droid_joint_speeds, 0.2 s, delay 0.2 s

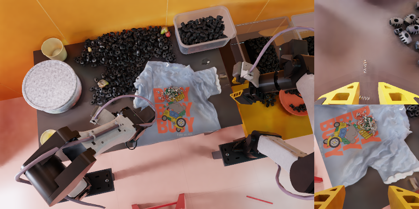R joints -19 67 51 -72 -41 -81, 203 -265 166, 24 61 -75, 90 -44 -7, 46. L joints -58 102 48 -53 -41 -114, 206 192 36, 44 54 -72, 77 -63 0, 19. Camera 19 37 834, 26 -6 -96, -20 -98 0

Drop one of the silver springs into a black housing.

[-0.13, 0.06, 0.08, -0.06, 0.02, -0.05, 0.51, 0.00, 0.00, 0.00, 0.00, 0.00, 0.00, 0.80]
